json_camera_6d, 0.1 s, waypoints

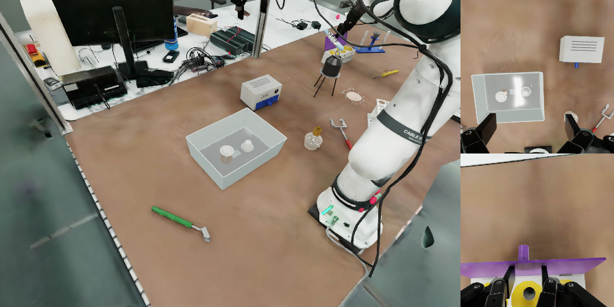R 688 -743 1543, -23 40 89, 85 -37 39, 38. L 69 -437 780, -1 65 76, 80 -45 40, 89. Camera 788, 7 -65 -76
{"right": {"position": [0.688, -0.743, 1.543], "rotation": [-0.480, -0.841, 0.248, 0.846, -0.369, 0.385], "gripper": 0.038}, "left": {"position": [0.069, -0.437, 0.780], "rotation": [-0.603, -0.611, 0.513, 0.798, -0.452, 0.399], "gripper": 0.089}}

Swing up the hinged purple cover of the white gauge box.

{"right": {"position": [0.712, -0.733, 1.507], "rotation": [-0.498, -0.826, 0.265, 0.836, -0.376, 0.400], "gripper": 0.038}, "left": {"position": [0.069, -0.437, 0.780], "rotation": [-0.603, -0.611, 0.513, 0.798, -0.452, 0.399], "gripper": 0.089}}
